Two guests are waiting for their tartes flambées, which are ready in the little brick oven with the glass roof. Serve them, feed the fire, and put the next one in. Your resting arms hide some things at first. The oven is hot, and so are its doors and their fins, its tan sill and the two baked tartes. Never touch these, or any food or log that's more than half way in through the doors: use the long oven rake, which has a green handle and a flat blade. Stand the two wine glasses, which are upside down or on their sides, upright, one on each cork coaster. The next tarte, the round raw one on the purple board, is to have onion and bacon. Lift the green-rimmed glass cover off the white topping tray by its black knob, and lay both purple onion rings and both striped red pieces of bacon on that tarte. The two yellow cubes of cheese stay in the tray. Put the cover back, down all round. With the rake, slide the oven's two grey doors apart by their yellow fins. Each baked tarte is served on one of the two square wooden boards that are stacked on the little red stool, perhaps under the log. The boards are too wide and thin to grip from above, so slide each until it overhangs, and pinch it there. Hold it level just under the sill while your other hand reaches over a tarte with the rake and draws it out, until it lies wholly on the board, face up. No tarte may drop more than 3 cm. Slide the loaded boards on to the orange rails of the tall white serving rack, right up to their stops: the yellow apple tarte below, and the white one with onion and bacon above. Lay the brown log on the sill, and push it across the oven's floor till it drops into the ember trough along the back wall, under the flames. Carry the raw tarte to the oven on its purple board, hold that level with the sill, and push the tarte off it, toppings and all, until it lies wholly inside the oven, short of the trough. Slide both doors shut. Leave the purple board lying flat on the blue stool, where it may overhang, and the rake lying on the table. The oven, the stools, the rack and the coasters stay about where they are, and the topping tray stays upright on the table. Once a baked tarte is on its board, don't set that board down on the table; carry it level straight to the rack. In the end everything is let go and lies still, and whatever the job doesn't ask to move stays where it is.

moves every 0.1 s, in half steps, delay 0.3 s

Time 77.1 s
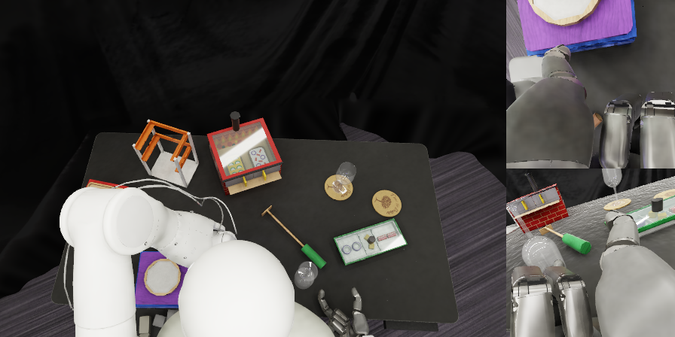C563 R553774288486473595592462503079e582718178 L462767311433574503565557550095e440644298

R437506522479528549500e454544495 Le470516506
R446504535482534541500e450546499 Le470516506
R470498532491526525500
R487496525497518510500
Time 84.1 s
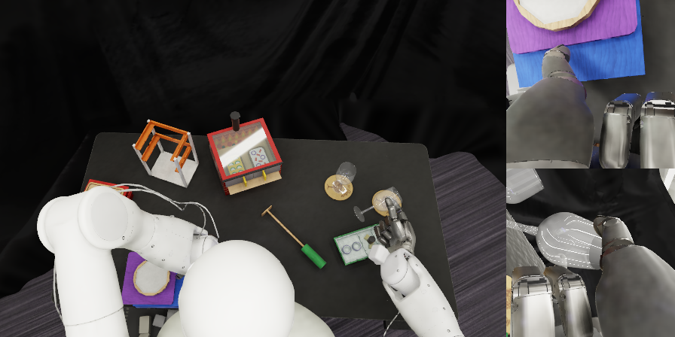C563 R597756353459479589461416462053e609718228 L452772310433574503565557550095e427650299

R530510532511500441490 L502482500
R522516525509500455490 L500494500
R513534513505500476490
R500546504
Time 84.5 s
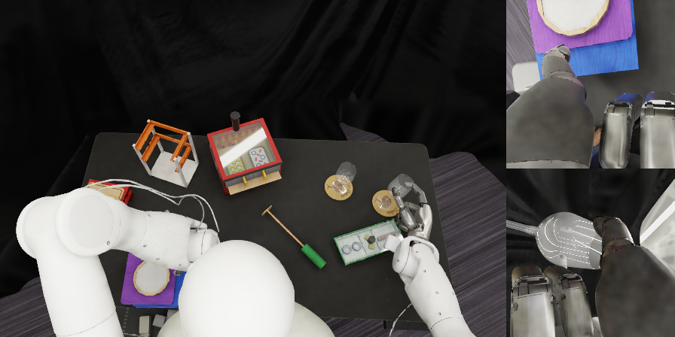C563 R608756363451497587422456455053e606721239 L453761311433574503565557551095e425642295

R496538500
R496522502
R498510502
hold
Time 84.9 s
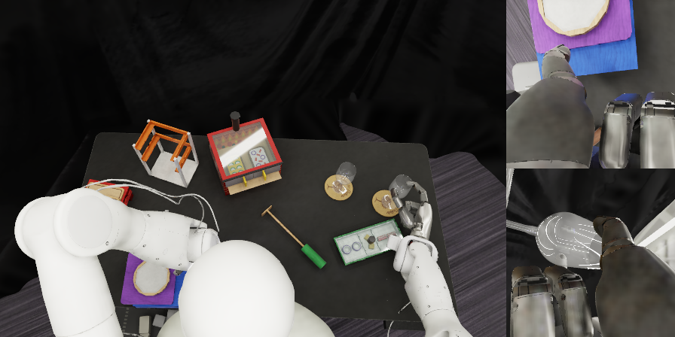C563 R610763365452500587418466455053e603724243 L453761311433574503565557551095e425642295

hold
hold
R498500500502498500532 L492498500496492498460
R498500500502498500532 L486496501494484496460
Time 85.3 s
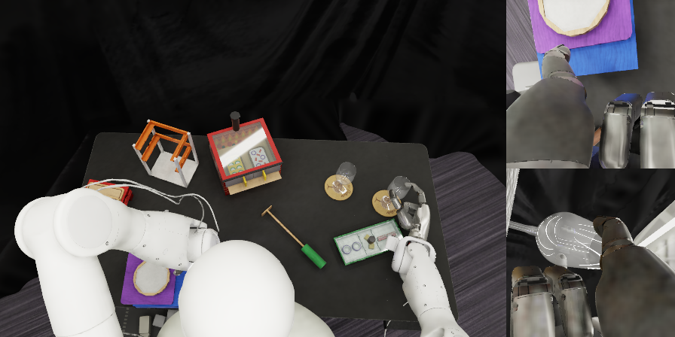C563 R610765365451500587418466454053e601726245 L453761311433574503565557551095e424641294

R500500500500500500524 L468492502489464489465
R500500500500500500505 L454488501483448481480
L444486501481440477494
Re492512492 L440484502479436477500
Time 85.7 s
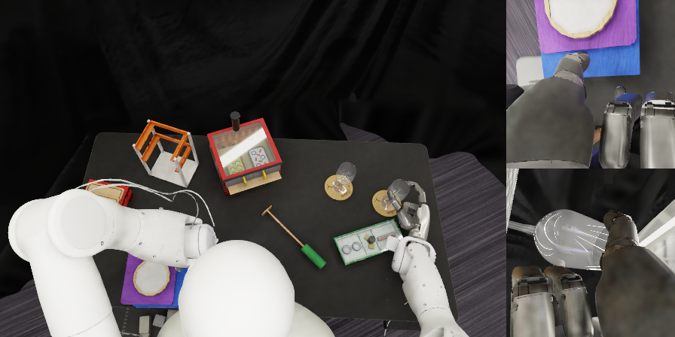C563 R609765365451500587418466454077e601726245 L450761311435576493561557555047e420642293

R507492488e501506478 L438484502479434477500
R514488473 L438484502479434477500
R528476462 L438486500478434475500
R531470454 L438488498480436475500
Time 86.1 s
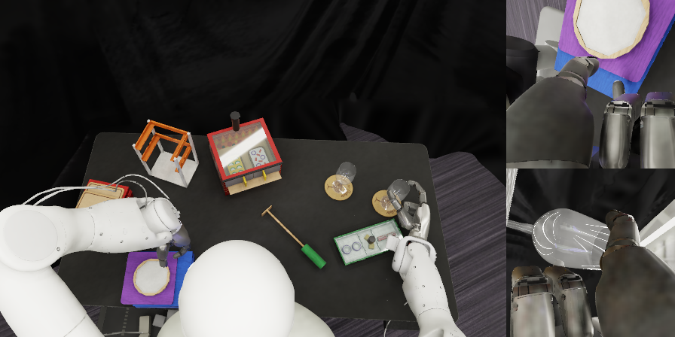C563 R610765364451500587418466453080e601726243 L436758311460580456541559570031e403643285

R528446460 L438490498481434477500
R520428473 L442492497479434477500
R507444484497492486500e526460470 L444496495479436477500
R493464488496482474500e517470483 L444498493479436477500
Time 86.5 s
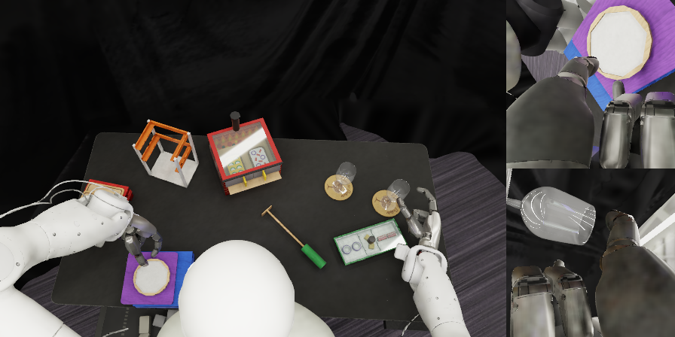C563 R614759356451499587418465454080e606721236 L422755311503575433515565574031e388648273

R481486483496470458500 L447504493477436477500
R475498479493460444500 L451510493476436475500
R472502476493458442500 L457518491475436477500
R468504474495456442500 L461524488475436477500
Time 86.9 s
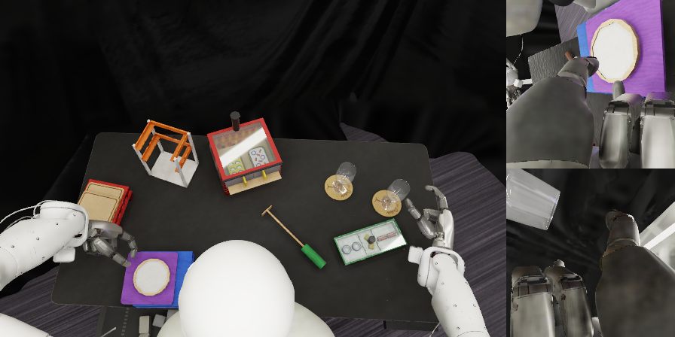C563 R614750352443509582419476446080e612712230 L409755309549558435493577564031e378655263

R466508474492456440500 L471532486475438477500
R466512474492456440500 L477538485472438476500e494530496
R464518474492456440500 L483544485471438476500e496530500
R464522474490458440500 L489548483471438476500
